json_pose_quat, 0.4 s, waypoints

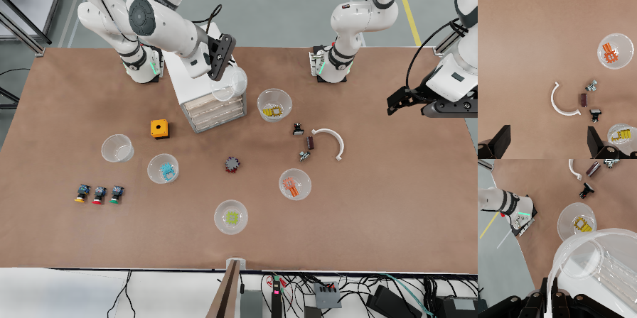R 293 -10 432, -38 48 -79, 69 -42 -58, 8. L 519 492 485, 0 3 -100, -1 -100 -3, 89. Camera 844 38 1050, -31 -2 -95, -1 100 -2
{"right": {"position": [0.293, -0.010, 0.432], "rotation": [0.316, -0.840, -0.437, 0.062], "gripper": 0.008}, "left": {"position": [0.519, 0.492, 0.485], "rotation": [0.013, -1.000, 0.006, 0.000], "gripper": 0.089}}

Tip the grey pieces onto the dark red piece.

{"right": {"position": [0.233, -0.031, 0.442], "rotation": [0.144, -0.874, -0.461, 0.053]}}
